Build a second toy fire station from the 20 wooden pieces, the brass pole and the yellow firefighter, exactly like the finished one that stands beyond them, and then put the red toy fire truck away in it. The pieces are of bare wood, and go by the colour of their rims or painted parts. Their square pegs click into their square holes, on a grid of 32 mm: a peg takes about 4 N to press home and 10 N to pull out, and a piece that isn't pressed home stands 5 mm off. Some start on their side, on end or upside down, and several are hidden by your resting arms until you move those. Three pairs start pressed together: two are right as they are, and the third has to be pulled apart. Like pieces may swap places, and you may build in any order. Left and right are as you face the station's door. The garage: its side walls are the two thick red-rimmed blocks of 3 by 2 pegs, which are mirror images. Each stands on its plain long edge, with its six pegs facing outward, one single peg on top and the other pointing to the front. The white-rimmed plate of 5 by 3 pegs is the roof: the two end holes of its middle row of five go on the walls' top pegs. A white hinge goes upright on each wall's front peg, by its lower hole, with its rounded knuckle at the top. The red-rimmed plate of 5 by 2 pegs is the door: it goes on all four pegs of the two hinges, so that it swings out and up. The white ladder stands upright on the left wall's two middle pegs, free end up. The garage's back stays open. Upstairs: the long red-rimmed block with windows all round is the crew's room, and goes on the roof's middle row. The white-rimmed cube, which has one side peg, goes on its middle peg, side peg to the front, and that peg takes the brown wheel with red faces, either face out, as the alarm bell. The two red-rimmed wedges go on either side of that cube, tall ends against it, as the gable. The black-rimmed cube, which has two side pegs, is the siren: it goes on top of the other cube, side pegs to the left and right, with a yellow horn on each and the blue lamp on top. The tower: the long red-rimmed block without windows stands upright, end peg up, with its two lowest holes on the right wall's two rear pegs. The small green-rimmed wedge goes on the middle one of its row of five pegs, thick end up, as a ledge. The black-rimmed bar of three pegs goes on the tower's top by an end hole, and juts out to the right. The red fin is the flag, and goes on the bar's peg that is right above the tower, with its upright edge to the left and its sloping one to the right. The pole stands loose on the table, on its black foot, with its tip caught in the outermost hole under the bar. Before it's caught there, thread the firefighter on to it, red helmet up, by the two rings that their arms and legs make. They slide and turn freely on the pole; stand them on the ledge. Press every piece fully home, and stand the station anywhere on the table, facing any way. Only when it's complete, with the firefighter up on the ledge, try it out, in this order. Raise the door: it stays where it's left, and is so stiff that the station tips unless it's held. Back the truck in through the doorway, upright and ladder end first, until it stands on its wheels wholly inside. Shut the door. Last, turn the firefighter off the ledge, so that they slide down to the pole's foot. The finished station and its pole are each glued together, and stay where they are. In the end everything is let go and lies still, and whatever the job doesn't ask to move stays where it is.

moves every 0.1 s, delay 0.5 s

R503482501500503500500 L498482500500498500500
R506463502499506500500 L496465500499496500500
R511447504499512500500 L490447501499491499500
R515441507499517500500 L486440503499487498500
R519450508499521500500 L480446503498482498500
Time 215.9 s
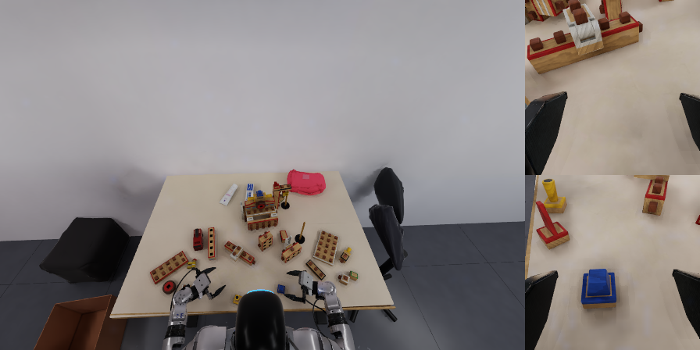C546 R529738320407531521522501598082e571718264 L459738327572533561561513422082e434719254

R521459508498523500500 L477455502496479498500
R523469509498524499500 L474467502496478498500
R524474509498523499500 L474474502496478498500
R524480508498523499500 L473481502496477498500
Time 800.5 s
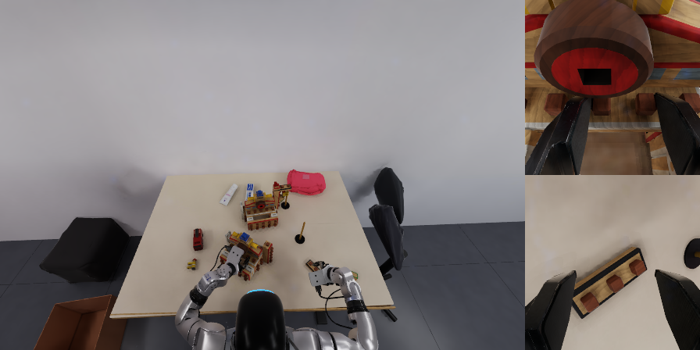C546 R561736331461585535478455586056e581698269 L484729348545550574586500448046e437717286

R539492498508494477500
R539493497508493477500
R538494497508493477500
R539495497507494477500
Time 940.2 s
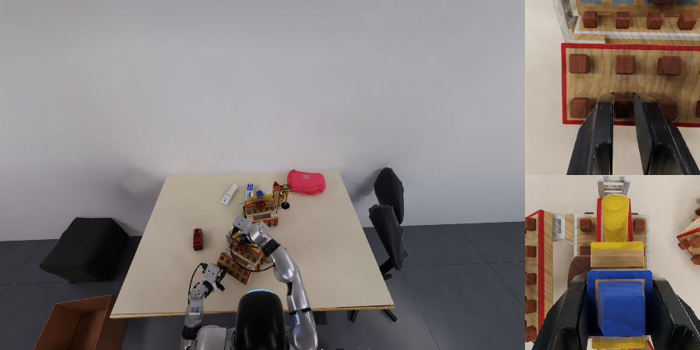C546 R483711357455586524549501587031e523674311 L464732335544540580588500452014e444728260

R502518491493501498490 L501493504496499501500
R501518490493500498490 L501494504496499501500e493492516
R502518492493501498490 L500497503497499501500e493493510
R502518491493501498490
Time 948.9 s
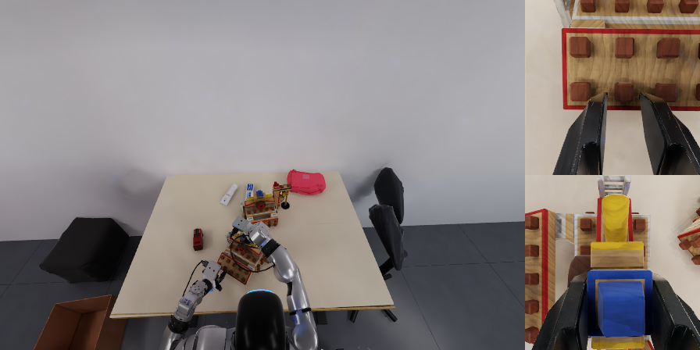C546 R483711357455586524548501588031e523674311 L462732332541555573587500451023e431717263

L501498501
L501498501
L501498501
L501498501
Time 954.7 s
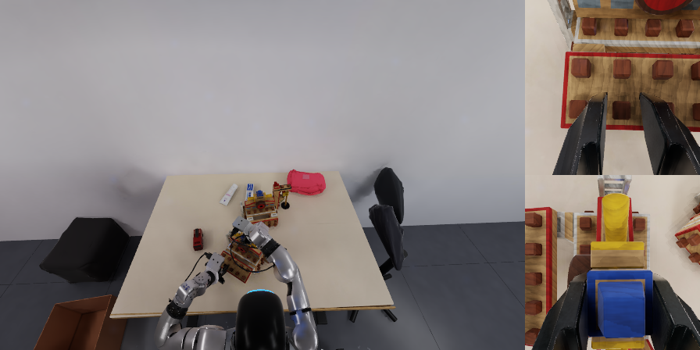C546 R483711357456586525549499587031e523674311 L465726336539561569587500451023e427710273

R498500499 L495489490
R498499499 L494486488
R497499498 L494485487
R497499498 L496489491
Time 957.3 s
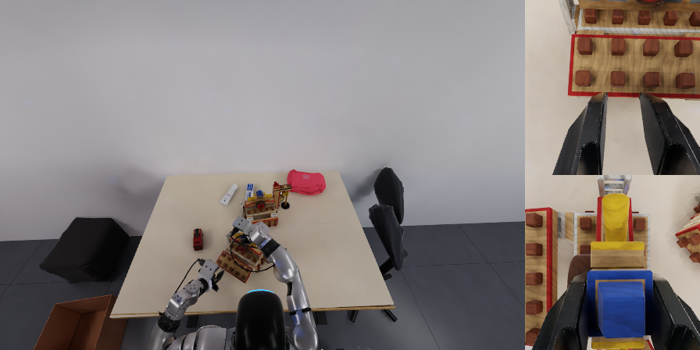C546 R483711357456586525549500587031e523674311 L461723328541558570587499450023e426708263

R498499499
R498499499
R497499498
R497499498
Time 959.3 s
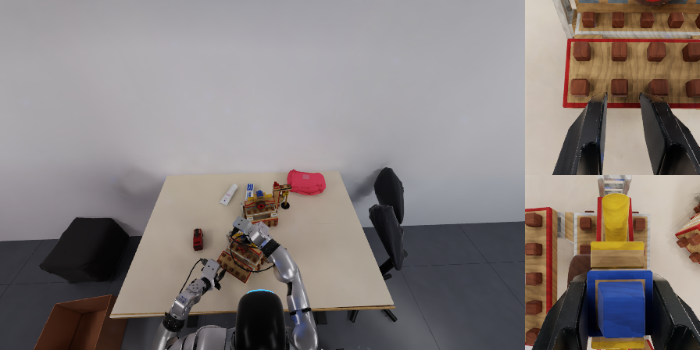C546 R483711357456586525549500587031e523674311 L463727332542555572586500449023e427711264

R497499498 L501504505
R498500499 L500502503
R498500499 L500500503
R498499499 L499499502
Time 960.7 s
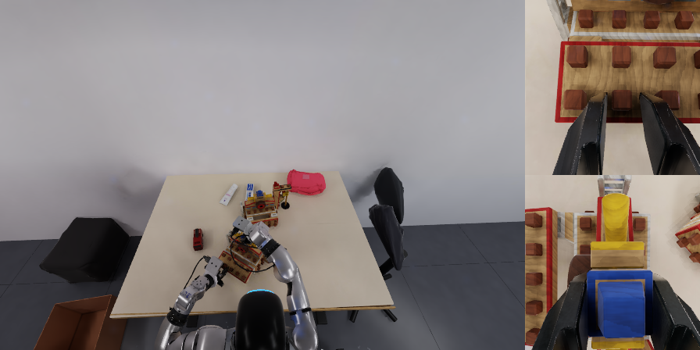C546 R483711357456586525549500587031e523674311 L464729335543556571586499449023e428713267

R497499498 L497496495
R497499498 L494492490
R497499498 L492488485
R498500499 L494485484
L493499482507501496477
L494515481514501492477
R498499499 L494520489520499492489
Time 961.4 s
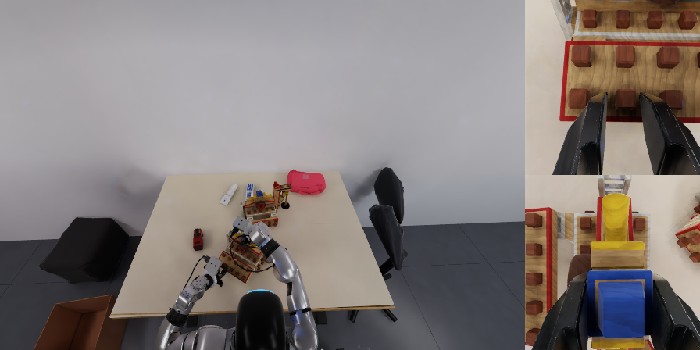C546 R483711357456586525549500587031e523674311 L463729335541556572587500450023e428712266

R498500499 L499515497523501493500
R498500499 L505518501520503493500
R498499499 L509521503518503493500
R498499499 L513518508512503495500
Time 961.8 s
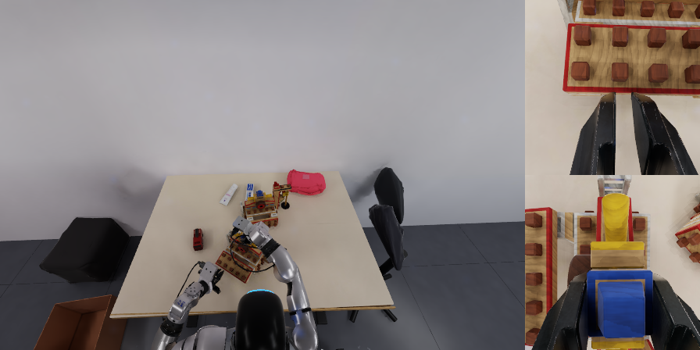C546 R483711357456586525549500587031e523674311 L460729328543553573587496451006e429712258

R498500499 L516513512507502498500
R498499499 L516507514502502499500
R498499499 L515504515
R499503497498500500490 L512503512
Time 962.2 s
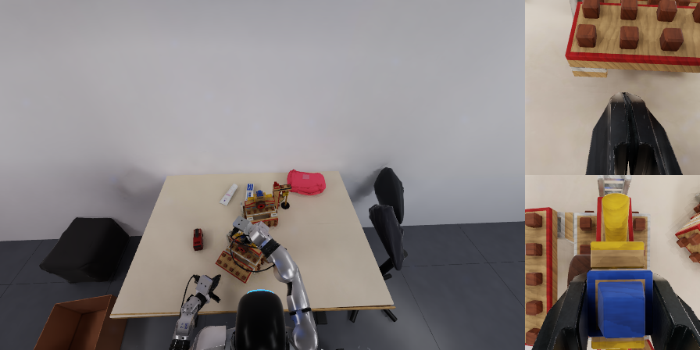C546 R483711357456586525549500587031e523674311 L459736327546529584588499453000e439719245

R500507496497500500490 L511503509
R500511495496500499490 L509495505501501499500
R501514494495501499490 L508488503503502498500
R500516492493500499490 L508482501505502498500
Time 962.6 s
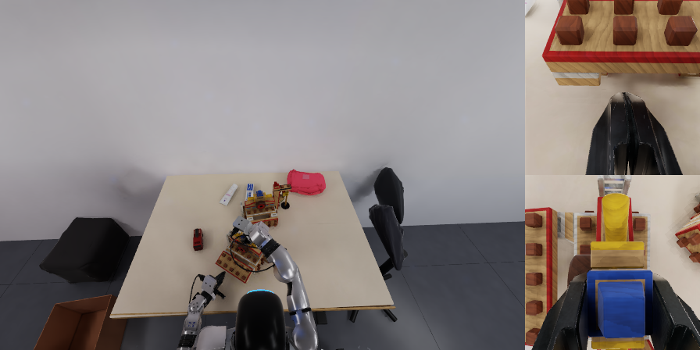C546 R483711357456586525549500587031e523674311 L462739332547520586587501451000e443724248

R498517490492500500490 L507477502507502497500
R498518489492500500490 L508472502509503497500
R496519487492499500490 L508472502509503497500
R496518488492499500490 L508474502507503497500
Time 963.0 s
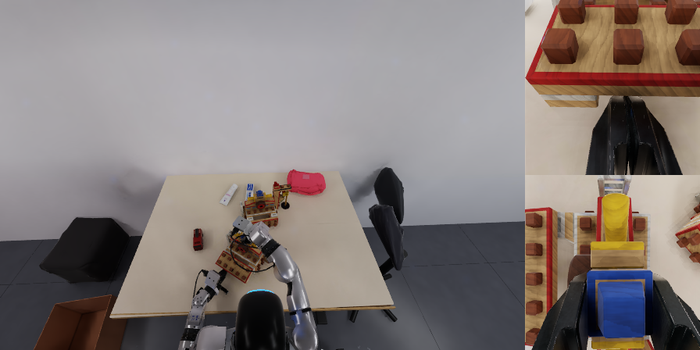C546 R483711357456586525549500587031e523674311 L465740336547520586587501451000e443726253

R496518488492499500490 L508475502507503497500
R497517489492499500490 L508473502508503497500
R497517488492498499490 L507473502509503497500
R497518488492498499490 L507473502509503497500
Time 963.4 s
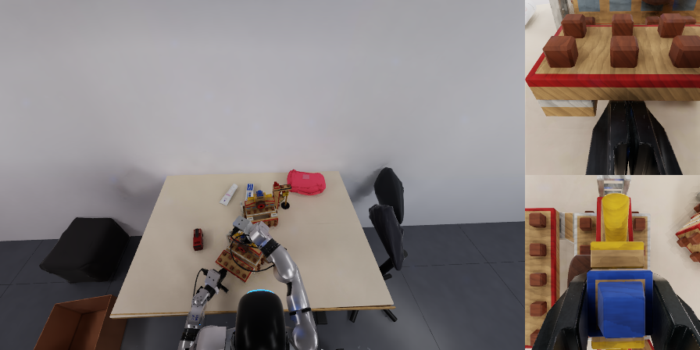C546 R483711357456586525549500587031e523674311 L465736337548518586587502451000e443726253

R497518488493499499490 L507474502509502497500
R499513492495499499490 L506485500506502498500
R501509496497500498490 L504496498502501499500
R500507497498500499490 L503503497500501499500
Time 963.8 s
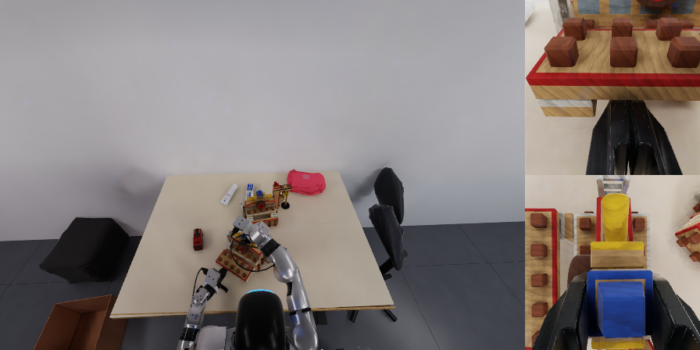C546 R483711357456586525550501587031e523674311 L465735337548520586587501451000e442725253

R499504497 L502510497499501500500
R497501497499499500490 L499511492
R498498499500499501490 L497510487
R497499498 L496504484
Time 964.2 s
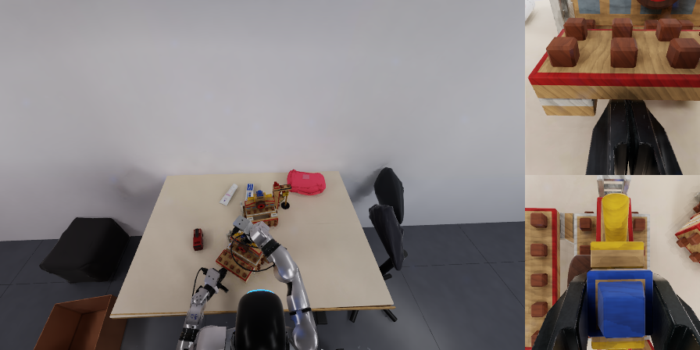C546 R483711357455586525549501587031e523674311 L465735336548520585587501451000e442725253

L495499485
L496497488
L497496490
L500495493
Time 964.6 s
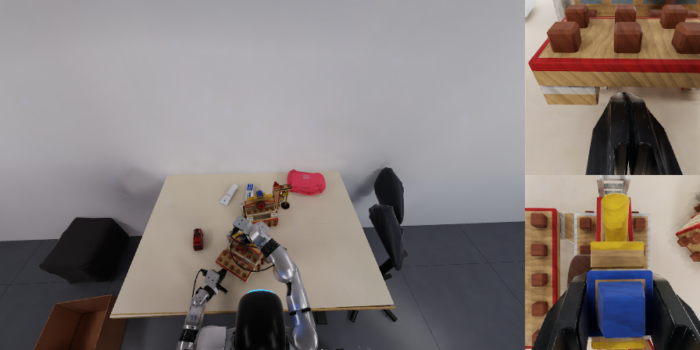C546 R483711357456586524549501587031e522674311 L464738335547521586587501451000e442724252

L501495493
L501495493
L499496491
L499496491
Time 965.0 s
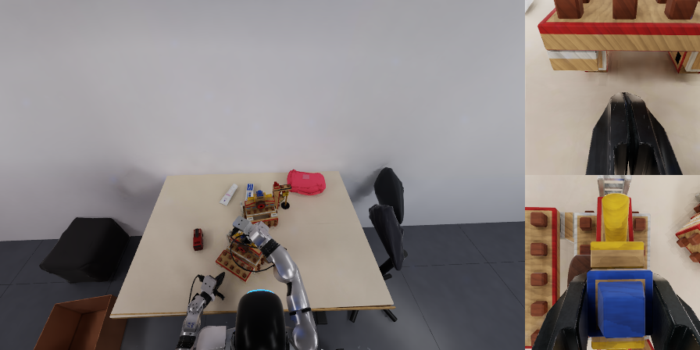C546 R483711357456586524549500587031e523674311 L462739331547522585587501452000e442723248

L500495494
L502496496
L503496498
L503497498
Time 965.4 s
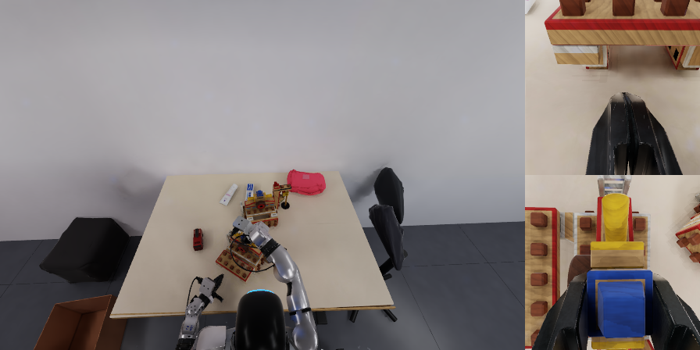C546 R483711357456586524549500587031e523674311 L460739328547522586587502452000e442722245

L503497498
L503497498
L504497498
L504497498
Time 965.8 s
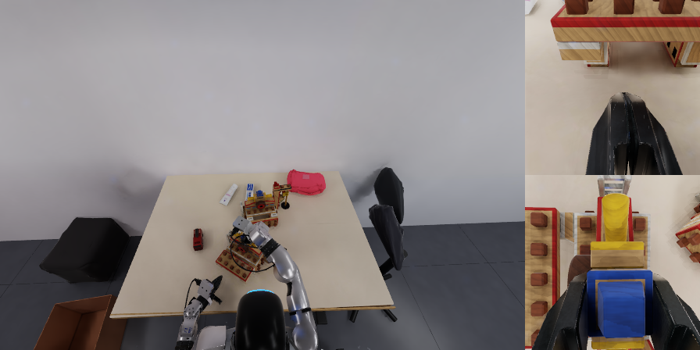C546 R483711357456586524549500587031e523674311 L460739327547522586587502451000e442721244

L503497498
L503498497
L503498498
L503498498
L503498498
L503498498
L490495497501497500514
L477492496503494503513
L466490506506489506531
L464491517507486507522
L470494518505487506512
L470497518503486505523
L468498521503484505522
L473498518502487504513
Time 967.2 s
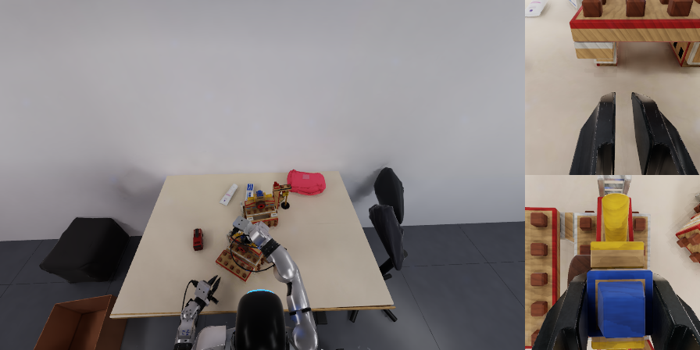C546 R483711357456586524549500587031e523674311 L455737326543521588589504455017e442720243

L471500518502485503514
L468501521501482502513
L474501517501485502508
L476505515499485500500
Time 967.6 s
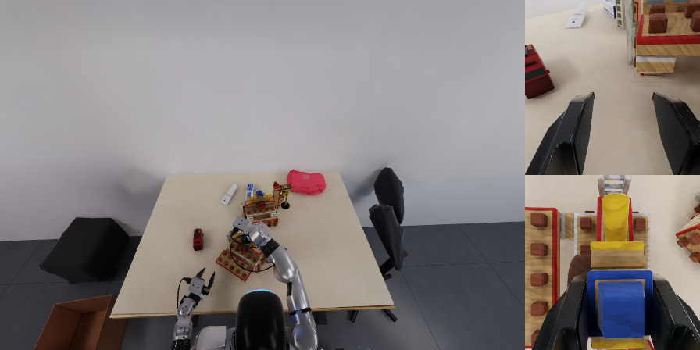C546 R483711357456586524549500587031e523674311 L445734333528516595595512470048e441721246

L474506518499482498500
L475510523497480495500
L478517523495480493500
L489522522493484492500
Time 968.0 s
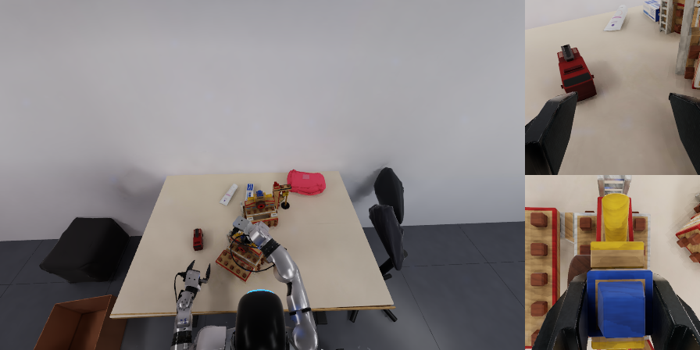C546 R483711357456586524549500587031e523674311 L435733340510514599598516488067e441724252

L496522521493488492500
L500520517493492494500
L501515513495494496500
L502511511496497497500
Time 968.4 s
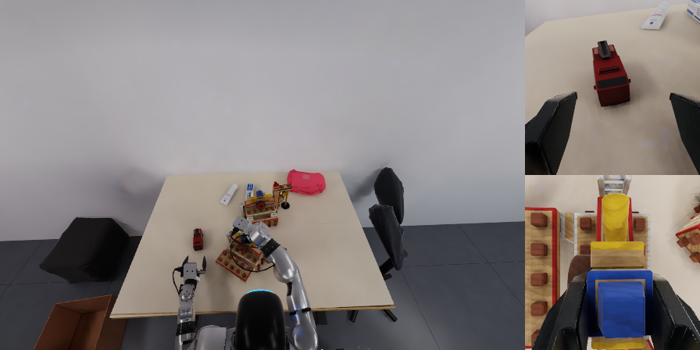C546 R483711357456586524549500587031e523674311 L427734347490514598599511509068e443727259

L502507511498499498500
L502506511
L502505510499500500500
L502503510
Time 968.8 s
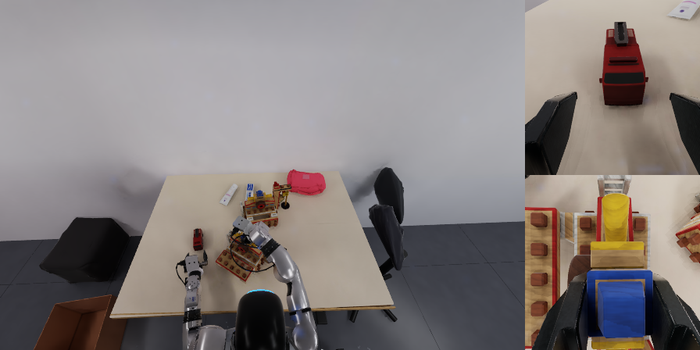C546 R483711357456586524549500587031e523674311 L425741354477522595597503523068e445729268

L503502510500500500500
L503502510
L503501508
L503500505
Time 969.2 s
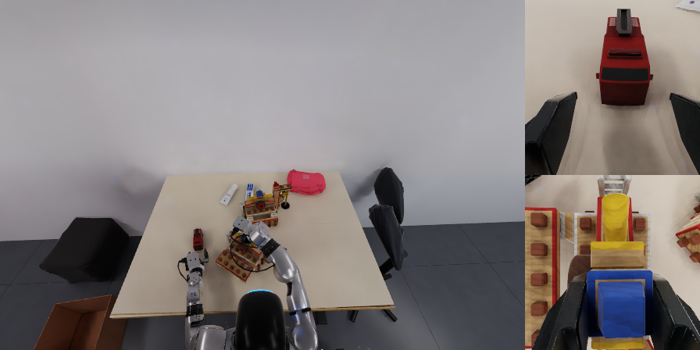C546 R483711357456586524549500587031e523674311 L425744357475526593597500525068e446729272

L504498503
L505497503
L505496503
L504496503
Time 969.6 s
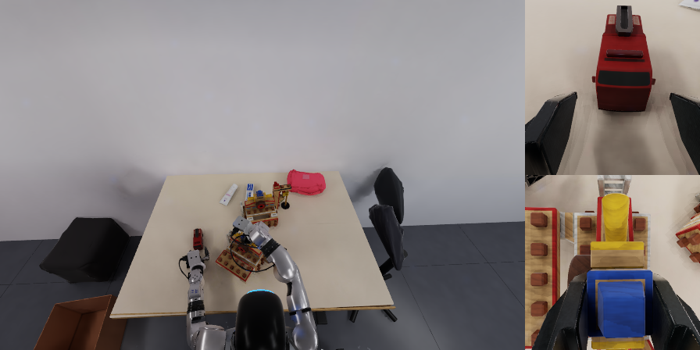C546 R483711357456586524549500587031e523674311 L424745360475527593596500527068e447729275

L504496503
L504497503
L504497503
L504497503
L504497503
L504497503
L504497503
L503498502
L502498501
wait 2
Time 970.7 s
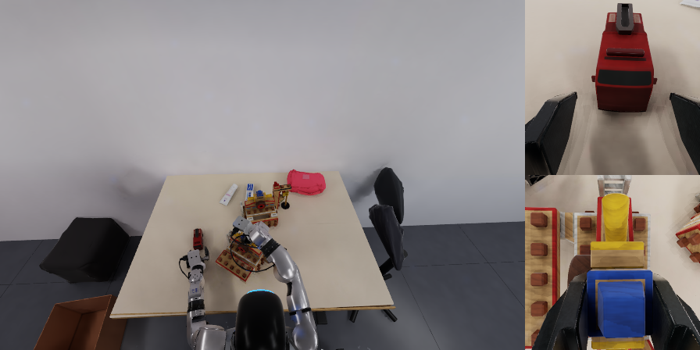C546 R483711357456586524549500587031e523674311 L424746360475527593596500527068e447728275

hold
hold
L498503509
L495505518500501500500
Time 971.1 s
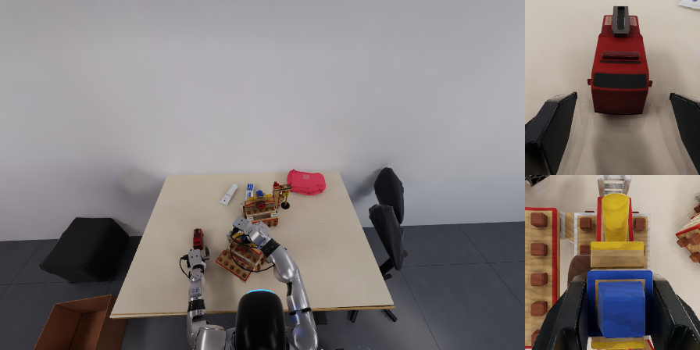C546 R483711357456586524549500587031e523674311 L425745361475526593597500526068e447728276

L492509521
L490510518498501501500
L491509514
L492508512499501501500
L494507508
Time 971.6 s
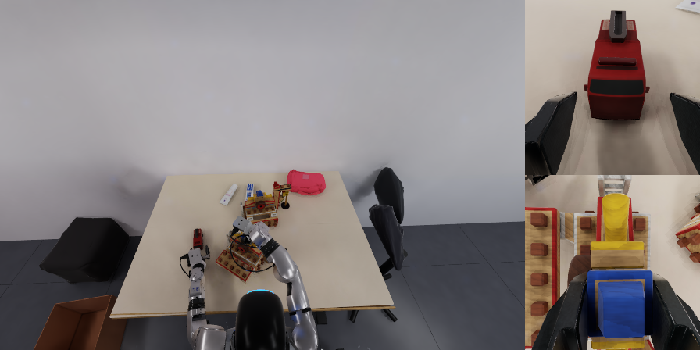C546 R483711357456586524549500587031e523674311 L425745363476526594597500525068e447728278

L495505507
L497502503
L497500501
L498499500500501501460
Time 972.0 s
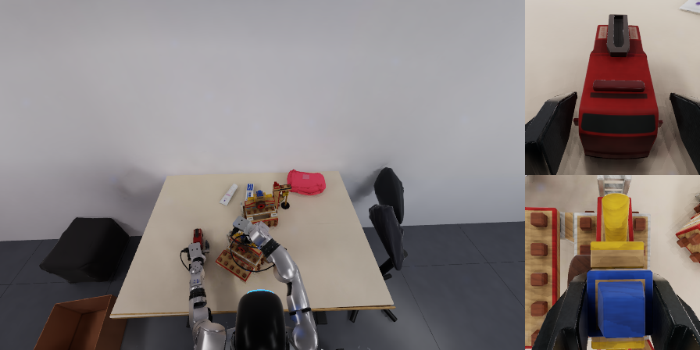C546 R483711357456586524549500587031e523674311 L423747370477526594597500524068e447725286

L498499500500500501460
L498499500500500501460
L498499501500500501460
L499499501500500500460
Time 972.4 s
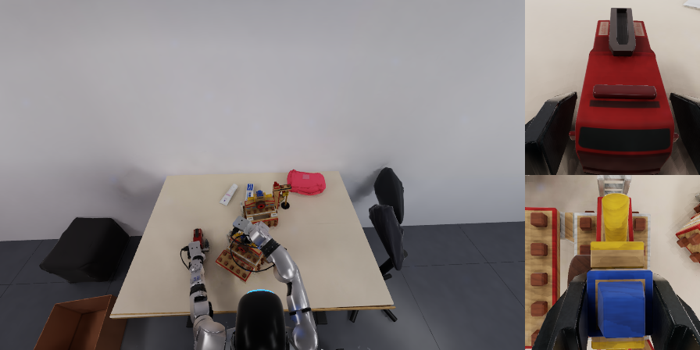C546 R483711357456586524549500587031e523674311 L422749372477527594597500524068e447722290

L499499500500500500460
L499496500
L499493500
L498488501
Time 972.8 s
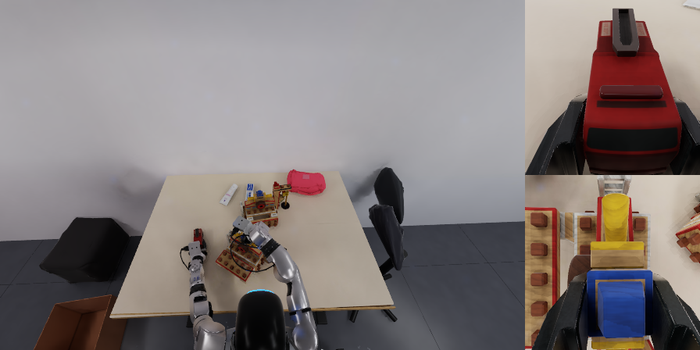C546 R483711357456586524549500587031e523674311 L422749372478527594597500523043e447722290

L498484501
L498480501
L499479501
L499484501
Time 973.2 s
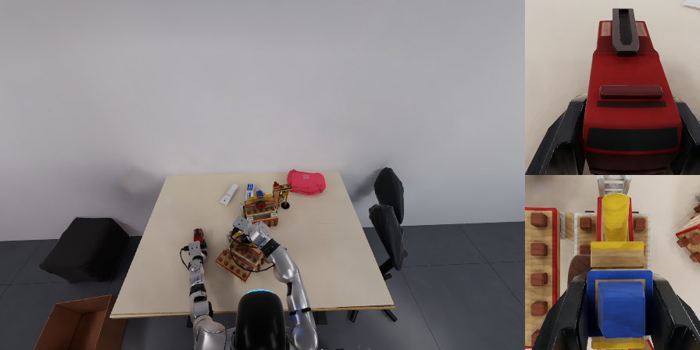C546 R483711357456586524549500587031e523674311 L422749372478527594597500523043e447722290

L499491501
L497496500
L497496500
L497496500
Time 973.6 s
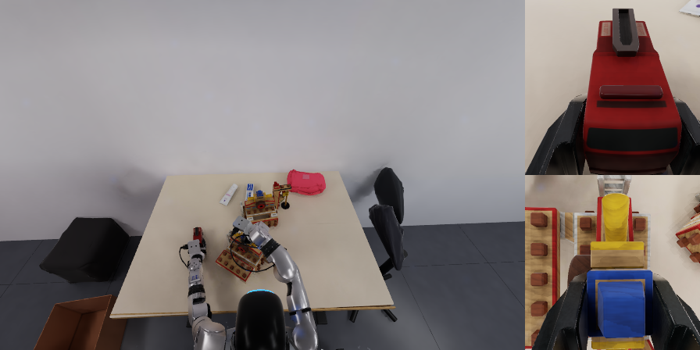C546 R483711357456586524549500587031e523674311 L422744372478527594597501522043e446723288

L497496501
L497496501
L497496501
L497496501
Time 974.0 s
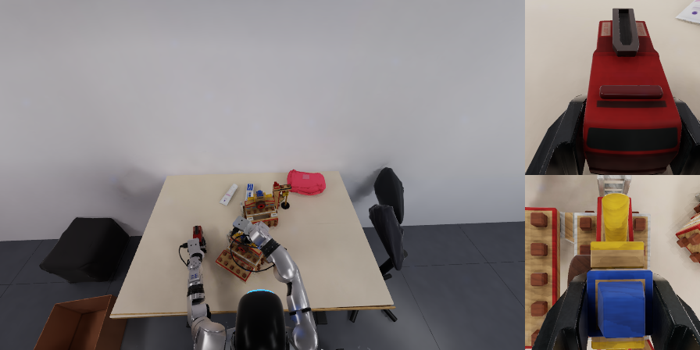C546 R483711357456586524549500587031e523674311 L423742372479528594598500522043e446723288

L497496501
L497496501
L497496501
L498497501
L499498500
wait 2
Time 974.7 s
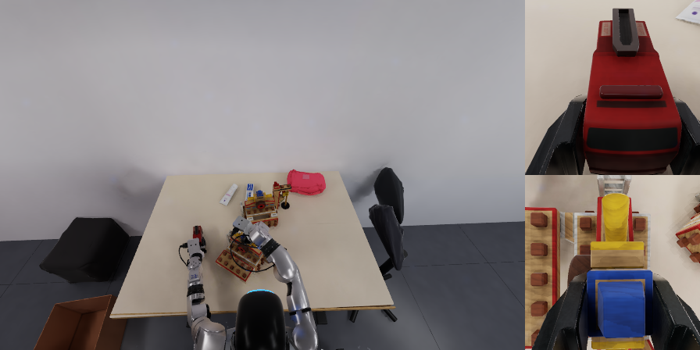C546 R483711357456586524549500587031e523674311 L423742372479528594598501522043e445723288

L490486496500503501490
L481472492500506501490
L484471480500510500490
L493477471500513499490
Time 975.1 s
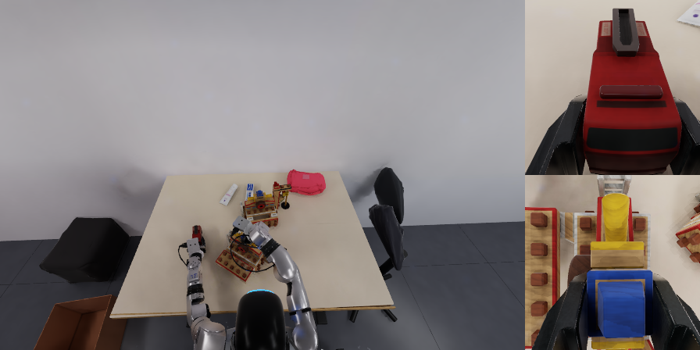C546 R483711357456586524549500587031e523674311 L422741372478527594597500523043e445722287

L500483468500513498490
L506485468501513498490
L511491465501512498490
L513495463501512499490
L514495464502511500490
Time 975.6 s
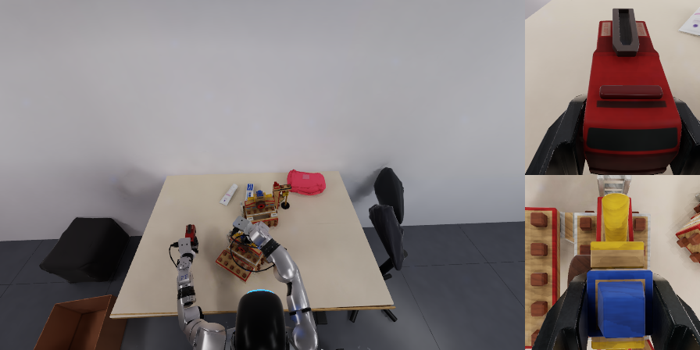C546 R483711357456586524549500587031e523674311 L416734367484527595599502516043e439720283

L515496464502511500490
L515497465502510500490
L517499465502510499490
L517500465502510499490e510501468
